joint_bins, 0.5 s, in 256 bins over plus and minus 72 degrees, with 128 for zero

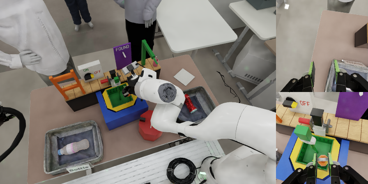R joints 16 -13 21 -133 -17 164 32, 509 -36 258, 64 29 -71, 39 -92 -2, 26. L joints -12 -43 16 -139 21 128 -18, 456 501 335, 51 15 -85, 28 -96 0, 42. Camera 53 45 988, 48 -15 -86, -29 -96 0

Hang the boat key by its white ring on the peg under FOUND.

113 141 137 157 109 104 154 0 128 128 128 128 128 128 128 122
